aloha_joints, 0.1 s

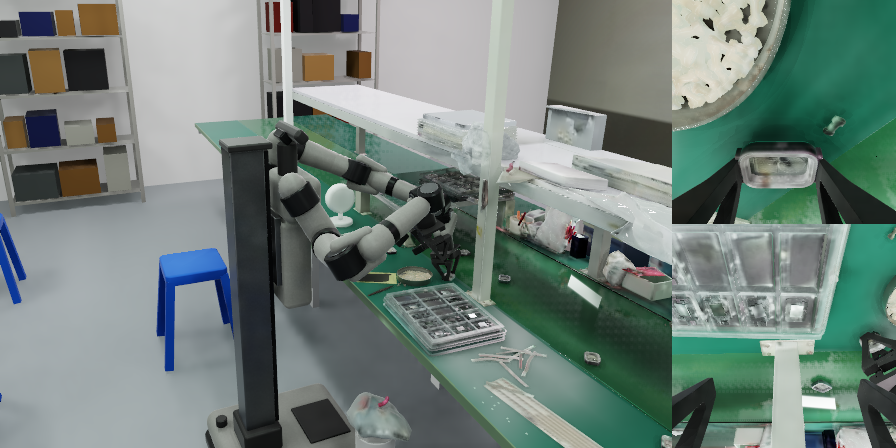R joints 60 94 106 -119 23 -72 -99, 355 -310 183, 34 -3 -94, 9 100 0, 89. L joints -67 -24 -70 -37 -121 -64 10, 512 -171 18, 12 -17 -98, 83 55 0, 46. Torso joints 492. Base. Camera -540 -1611 830, 39 86 -34, 91 -41 0
[-1.171, -0.413, -1.225, -0.643, -2.111, -1.110, 0.173, 0.51, 1.041, 1.648, 1.842, -2.078, 0.404, -1.251, -1.735, 0.99, 0.492, 0.000, 0.000, 0.000]

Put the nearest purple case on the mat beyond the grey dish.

[-1.174, -0.426, -1.248, -0.620, -2.098, -1.096, 0.179, 0.39, 1.041, 1.648, 1.842, -2.078, 0.404, -1.251, -1.735, 0.99, 0.492, 0.000, 0.000, 0.000]
